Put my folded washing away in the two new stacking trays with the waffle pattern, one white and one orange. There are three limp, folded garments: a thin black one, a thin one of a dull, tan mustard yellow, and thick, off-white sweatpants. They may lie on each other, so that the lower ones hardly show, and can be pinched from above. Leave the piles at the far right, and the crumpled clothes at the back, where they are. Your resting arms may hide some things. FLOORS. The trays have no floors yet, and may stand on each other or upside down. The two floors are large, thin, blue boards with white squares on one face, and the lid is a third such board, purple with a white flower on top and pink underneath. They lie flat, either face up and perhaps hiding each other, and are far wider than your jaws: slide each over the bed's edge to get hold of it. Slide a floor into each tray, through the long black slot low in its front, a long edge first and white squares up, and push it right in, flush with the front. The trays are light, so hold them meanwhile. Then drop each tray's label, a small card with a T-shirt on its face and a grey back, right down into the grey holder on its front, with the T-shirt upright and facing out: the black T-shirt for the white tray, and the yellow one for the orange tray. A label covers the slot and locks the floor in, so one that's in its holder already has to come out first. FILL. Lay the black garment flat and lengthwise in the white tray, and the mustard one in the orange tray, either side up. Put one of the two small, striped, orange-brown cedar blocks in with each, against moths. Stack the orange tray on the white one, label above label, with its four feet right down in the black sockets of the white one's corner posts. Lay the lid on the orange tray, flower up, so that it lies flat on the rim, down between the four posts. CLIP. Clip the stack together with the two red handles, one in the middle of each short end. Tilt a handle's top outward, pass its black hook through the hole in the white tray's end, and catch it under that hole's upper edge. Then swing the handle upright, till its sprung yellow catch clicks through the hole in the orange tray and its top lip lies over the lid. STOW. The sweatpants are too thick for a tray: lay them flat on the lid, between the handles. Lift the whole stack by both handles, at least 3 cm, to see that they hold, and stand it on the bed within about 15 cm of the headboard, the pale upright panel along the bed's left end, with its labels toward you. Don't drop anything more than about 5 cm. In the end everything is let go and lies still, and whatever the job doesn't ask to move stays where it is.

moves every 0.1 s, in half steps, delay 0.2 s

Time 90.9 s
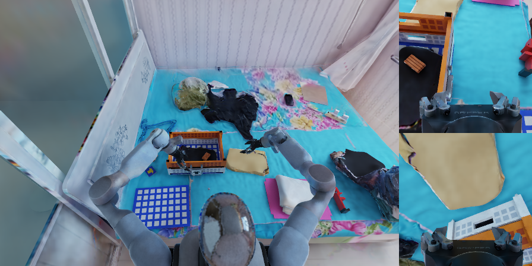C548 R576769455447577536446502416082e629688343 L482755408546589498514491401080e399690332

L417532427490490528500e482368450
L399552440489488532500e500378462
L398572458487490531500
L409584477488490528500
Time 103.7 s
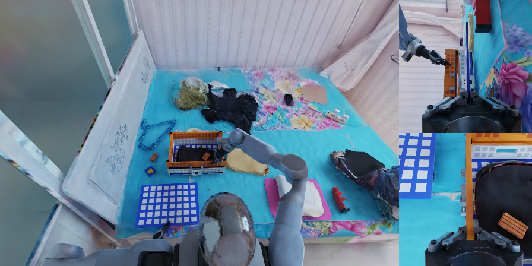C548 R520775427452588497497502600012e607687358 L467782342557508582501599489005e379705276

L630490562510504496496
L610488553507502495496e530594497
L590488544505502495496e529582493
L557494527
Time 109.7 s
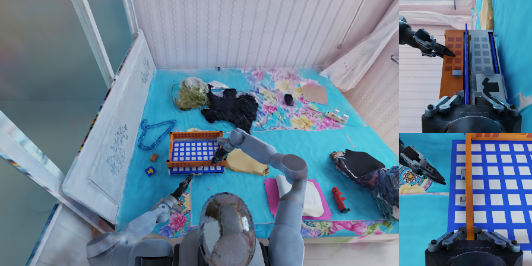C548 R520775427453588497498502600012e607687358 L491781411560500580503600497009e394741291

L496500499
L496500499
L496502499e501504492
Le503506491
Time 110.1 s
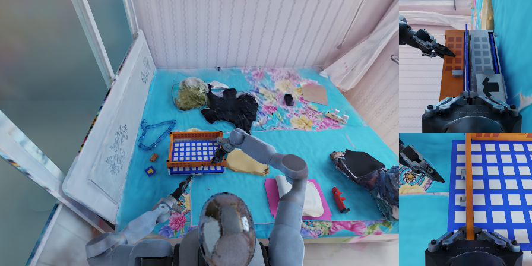C548 R520775427453588497498502600012e607687358 L491780411560500580503600497003e394741291

hold
hold
hold
hold
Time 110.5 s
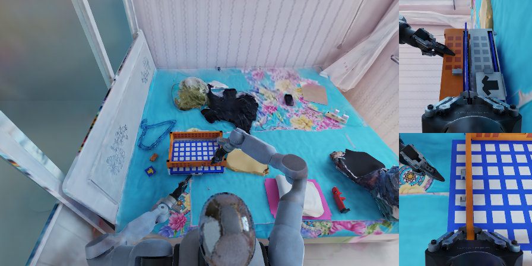C548 R520775427453588497498502600012e607687358 L490781411559501580502600497003e394741290

hold
L495498507
L488498514
L486498523
L486496529
L493496534
L498496537
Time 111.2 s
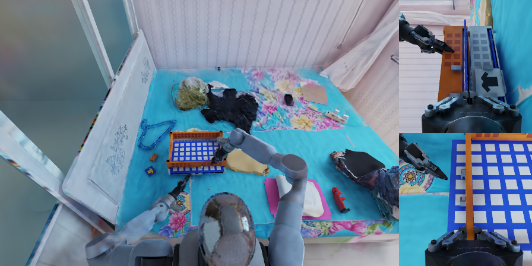C548 R520775427453588497498502600012e607687358 L488781414560501580502600497003e394742291

L498496525
L497496521
L500498522
L500496524
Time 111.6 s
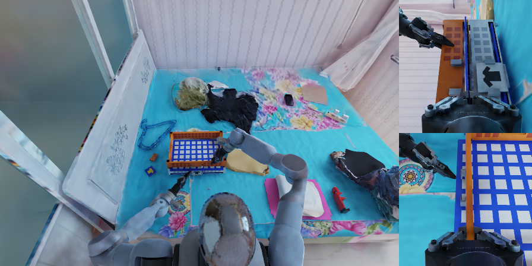C548 R520775427453588497498502600012e607687358 L487781419560501580502600497003e396743294

L499496516
L498496514
L499496516
L499496518
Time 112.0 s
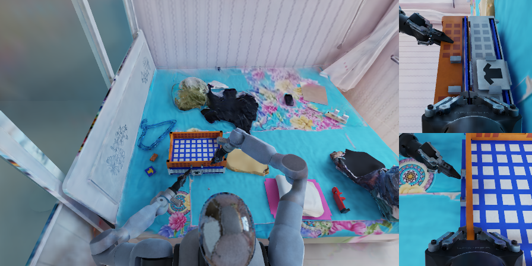C548 R520775427453588497498502600012e607687358 L487781422560501580502600497003e397744295

L499496518
L501498516
L500496510
L497496507
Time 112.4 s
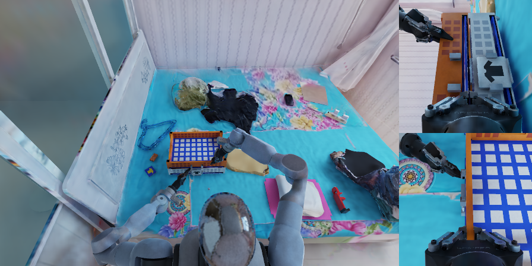C548 R520775428453588497498502600012e607687358 L488781424560501580502600497003e398744297

L497496507
L497496507
L497496507
L497496507
L497496507
L497496507
R500500498500500500528 L498496486
R500500498500500500528 L498496466
R502480500500500500524 L482496438489494498540
R505454507502500500507 L463498423478486500540
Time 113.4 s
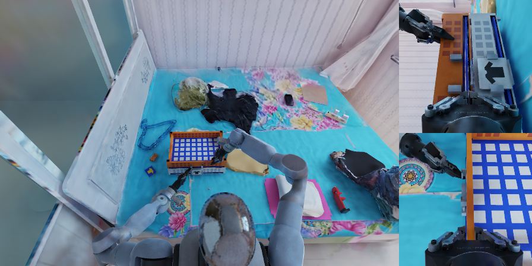C548 R520777426453588496497503600033e607686358 L488780422560500580503600497003e396742294

R522430513506496499540 L448490430465480498540
R536418512508492499540 L440482441457478495540
R581448525519478491540 L432478457455476497540
R615484532528464485534 L433480462455476497531
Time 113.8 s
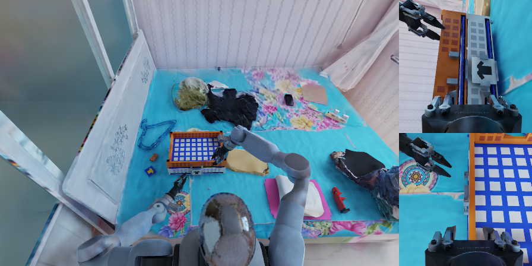C548 R525766427454589496494501600069e610682356 L477781410548520586508596473057e388731286

R633506531530460483523 L433484477457476495516
R631504533530460483512 L429488489457474497506
R619506533530460483500e542504473 L426492508457474499500
R611510532530460483500e542512473 L426492520457474499500
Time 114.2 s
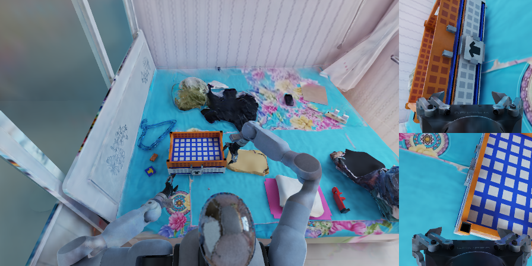C548 R550766432466594503464484592103e617678351 L462782406532550581519580443087e382717282

R594514529528460485500 L420496530457472499500
R584518529528458485500 L419498536457472497500
R573522526530458485500 L425502549459472495500
R567524527530460485500 L422506557459470495500
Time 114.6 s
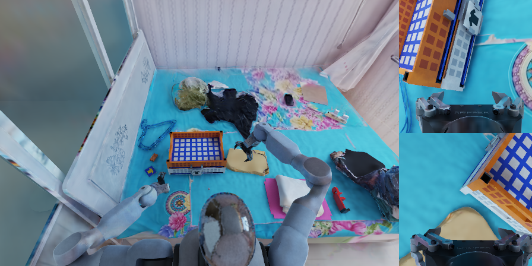C548 R572770439476596514435473571103e624679346 L447785409519575563532556423088e382715288

R557526525528458485500 L420514570458474493500
R529514514515476491500 L444506552474480502500
R530518511515476491500 L443506558474478504500e522354620
R536522524526462486500e523522482 L426526565458474505500e553384645
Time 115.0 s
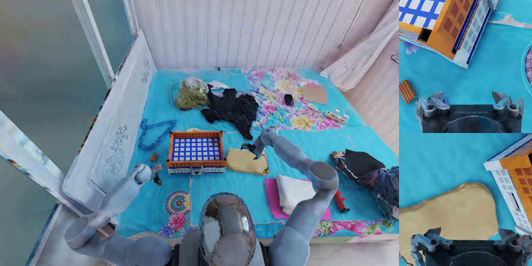C548 R584776443481595526417470548103e630681342 L434788421516589544547532418088e387711307

R548536522528460483500 L391528599448466507500e594422675
R528540522526458486500 L388510608463470508500e604462653
R516538522528458485500 L414514583470474503500
R508546521528458485500 L440514553480482501500
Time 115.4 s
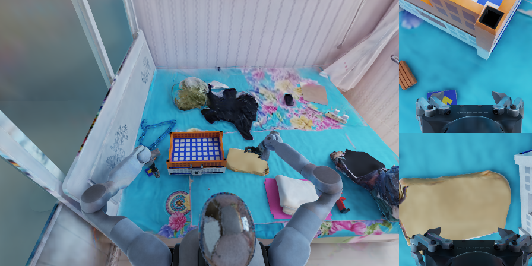C548 R592782449483590540404475515103e633685339 L423796434511598517559507420088e398698331

R501550520526458486500e497510505 L459508535488488502500
R491552522526460484500e490510512 L474508512494492501500
R490550524528462483500 L489504506
R485542517522466488500
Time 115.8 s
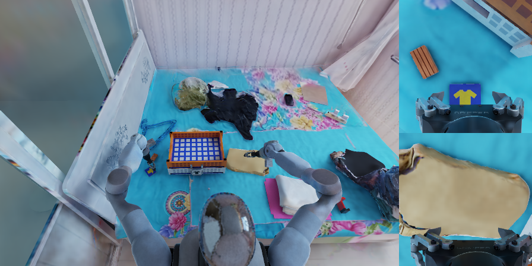C548 R594792454480583552403488480103e633689339 L415798441510599507566499425088e412698345

R492538512516472489500
R496520513511482492500
R497512509507490495500 Le505488503
R497500509506496499500 Le505488503
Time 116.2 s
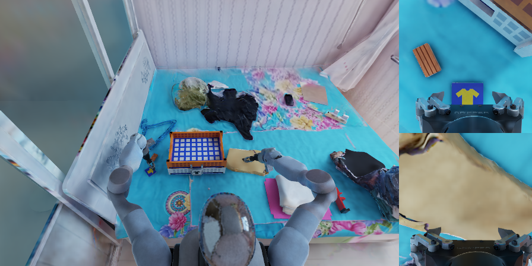C548 R591800457475578557408500460103e631692341 L414798441510599507566499425088e413698346

R496498503 L496498501
R496496503 L503498504
R497494505 L504500501
R499494504
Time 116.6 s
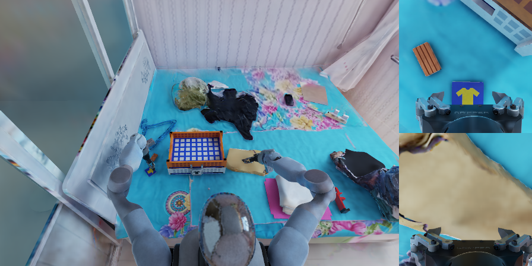C548 R591801457474577559409502458103e631693342 L414798441510599507566499425088e413697347

R498496502
R498496502
R498496502
hold
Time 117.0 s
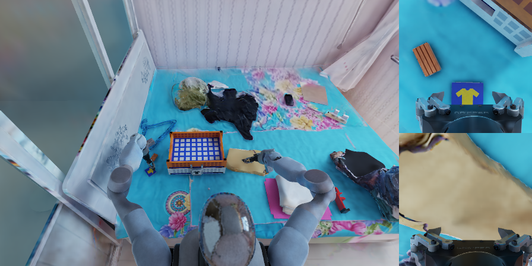C548 R591801458474577559409501458103e631693342 L414799441510599507567499425088e413697347

hold
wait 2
L502514500
L502530502
L502540500498502500500
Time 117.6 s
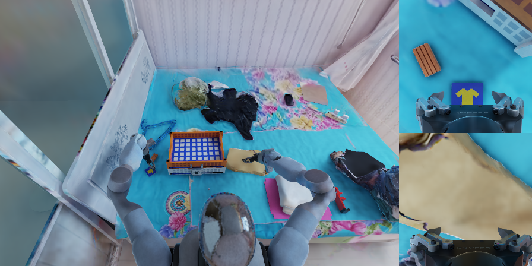C548 R591800458474576559409501458103e631693342 L414799441510599507566499425088e414698347

L500534500
L500526498
L498516498
L500512498
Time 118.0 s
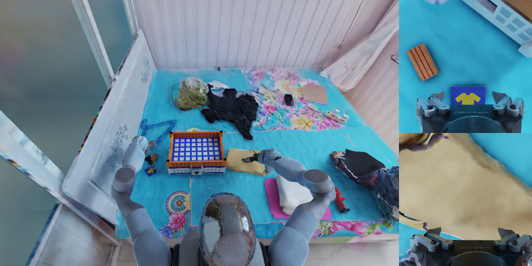C548 R591800458474576559409501458103e631693342 L415805441510599507566499424088e416701348

L502514500
L502518500
L502518500
L500516500
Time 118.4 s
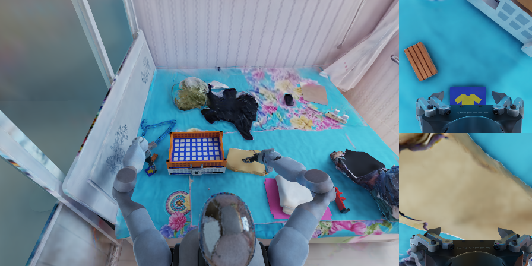C548 R591800458474576559409501458103e631693342 L415808442510599507566499424088e417703349

L498512498
L500506498500500500467
L500502500500500500467e500492500
L500502498500500500476
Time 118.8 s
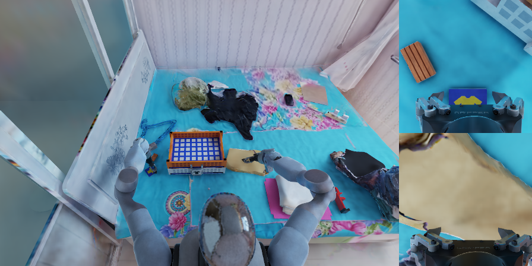C548 R591800458474576559409501458103e631693342 L415810442510599507565499424079e418704349

L500500500
L500500500
hold
L502500500500502500514
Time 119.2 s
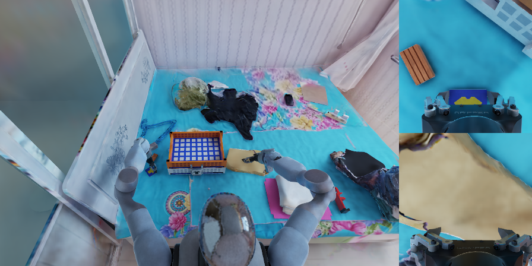C548 R591800458474576559409501458103e631693342 L416809442510599507565499424069e418704349

hold
L498500500500500500496
L498500498500500500490
L498500498500500500491
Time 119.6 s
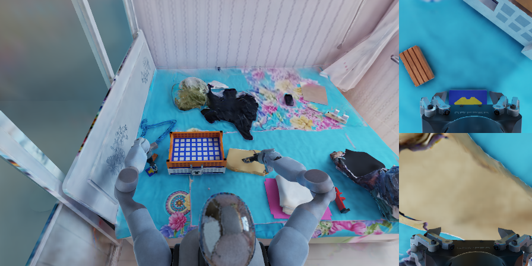C548 R591800458474576559409501458103e631693342 L417809442510599507565499424078e418704349

hold
L496500499
L496500499
L496484499
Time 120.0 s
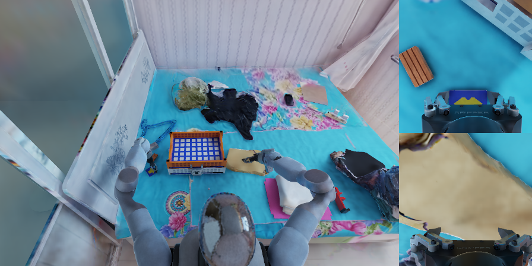C548 R591800458474576559409501458103e631693342 L417809442510599507564499424070e417703349

L496466499
L512432484510494496500
L527412465517490491500
L556400446524490486500
L577398439530490483500
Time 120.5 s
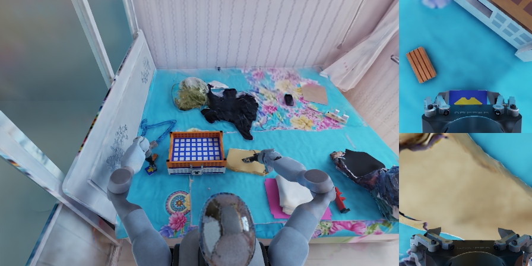C548 R591800458474576559409501458103e631693342 L417798439511599513568502427070e408694341

L570404421530490487500
L564408422530488487500
L575414429530488485500
L579418438534488482500
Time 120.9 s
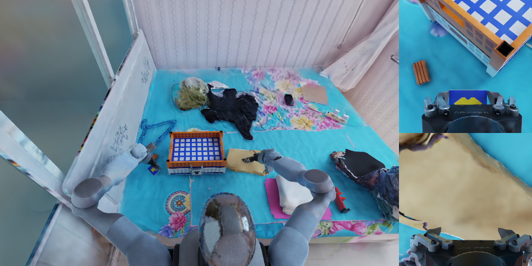C548 R591800458474576559409501458103e631693342 L430777428519591538577511437070e391680319

L582428444536486482500
L587430451537486480500
L592438458539486479500e482526438
L591448461539482479500e490520463
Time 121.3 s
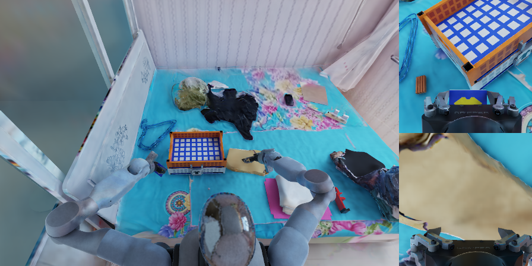C548 R591800458474576559409501458103e631693342 L444761418522575563585517450070e382682300

L591460465537482480500
L592468469537484478500
L594484478537484480500
L597500488537484480500
